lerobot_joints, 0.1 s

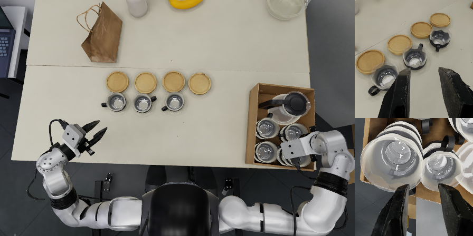R joints -85 -108 83 21 8 -37 83, 199 -388 171, 4 -13 -99, 96 29 0, 26. L joints 7 60 57 -25 -38 58 -71, 232 251 213, 69 -58 -43, -64 -77 1, 26. Camera 142 1 896, 18 2 -98, 3 -100 -1
{"right_j1.pos": -85.2, "right_j2.pos": -108.0, "right_j3.pos": 83.0, "right_j4.pos": 21.1, "right_j5.pos": 7.9, "right_j6.pos": -36.9, "right_j7.pos": 83.3, "right_grip.pos": 31, "left_j1.pos": 7.0, "left_j2.pos": 60.0, "left_j3.pos": 56.7, "left_j4.pos": -24.7, "left_j5.pos": -38.1, "left_j6.pos": 57.9, "left_j7.pos": -71.2, "left_grip.pos": 32}

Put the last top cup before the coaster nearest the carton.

{"right_j1.pos": -82.5, "right_j2.pos": -107.7, "right_j3.pos": 85.1, "right_j4.pos": 19.6, "right_j5.pos": 6.4, "right_j6.pos": -35.8, "right_j7.pos": 77.6, "right_grip.pos": 33, "left_j1.pos": 7.0, "left_j2.pos": 60.0, "left_j3.pos": 56.7, "left_j4.pos": -24.7, "left_j5.pos": -38.1, "left_j6.pos": 57.9, "left_j7.pos": -71.2, "left_grip.pos": 32}
